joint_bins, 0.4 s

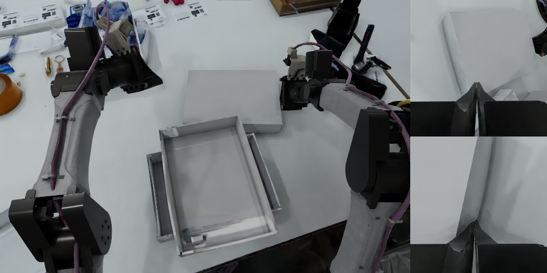R joints -17 129 92 -16 -16 -4, 524 -341 19, 64 10 -76, -7 -98 -19, 0. L joints -9 141 138 -35 40 -12, 582 15 184, 49 -74 -47, -49 -67 55, 0. Camera 112 20 703, 46 -13 -88, -27 -96 0

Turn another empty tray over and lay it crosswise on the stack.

134 128 127 130 132 133 0 127 123 96 156 123 121 0
